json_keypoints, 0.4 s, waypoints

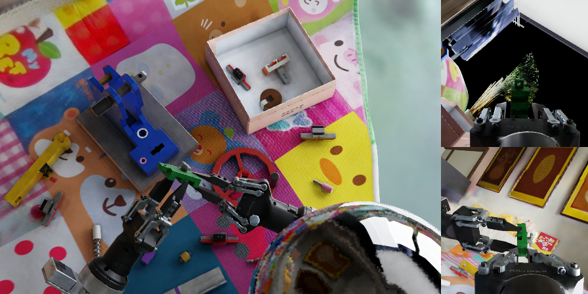R 350 -1 193, 71 69 17, 54 -68 49, 16. L 355 27 204, 43 -84 33, -75 -13 65, 44. Camera 33 93 1113, 35 -15 -92, -40 -92 0
{"right": {"points": [265.1, -83.3, 172.1, 340.3, 11.1, 183.9, 359.7, -13.3, 201.6]}, "left": {"points": [303.5, 128.3, 165.1, 330.7, 23.1, 225.1, 378.7, 31.2, 183.5]}}

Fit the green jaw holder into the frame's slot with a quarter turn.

{"right": {"points": [265.1, -83.5, 172.2, 344.7, 5.5, 187.8, 355.5, -8.1, 197.6]}, "left": {"points": [302.8, 126.7, 166.7, 346.4, 24.3, 212.5, 361.4, 26.8, 199.5]}}
